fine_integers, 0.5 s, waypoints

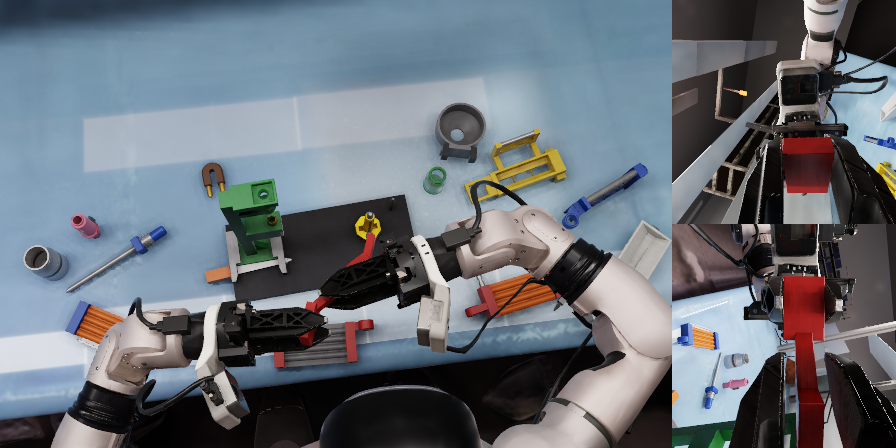R 202 29 283, -23 97 -5, 26 11 96, 23. L 170 49 289, -2 -99 13, -26 -12 -96, 24. Camera 86 37 952, 28 -3 -96, -10 -100 0
20182,2939,28280,-522,-20504,-18888,2283,17017,4883,28865,2341,-19288,21908,2363

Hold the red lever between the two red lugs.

20443,1569,28360,-466,-20474,-18862,2482,17006,4908,28880,2400,-19267,21994,0
